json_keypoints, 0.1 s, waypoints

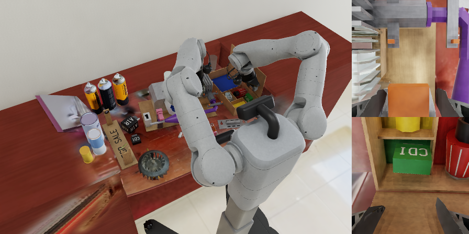R 418 -350 120, -5 -42 -90, 100 -3 -4, 52. L 492 -55 171, -1 -12 -99, -98 20 -1, 49. Camera -363 525 1178, 57 -31 -76, -48 -88 0
{"right": {"points": [424.4, -299.4, 228.1, 382.1, -349.2, 121.2, 454.1, -351.4, 118.1]}, "left": {"points": [493.3, -39.7, 290.2, 457.8, -47.7, 170.7, 525.6, -61.6, 171.5]}}

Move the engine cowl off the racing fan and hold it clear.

{"right": {"points": [423.6, -299.9, 228.5, 382.2, -350.3, 121.5, 453.9, -351.9, 118.7]}, "left": {"points": [493.4, -40.7, 286.3, 457.6, -47.7, 166.8, 525.8, -61.6, 167.5]}}
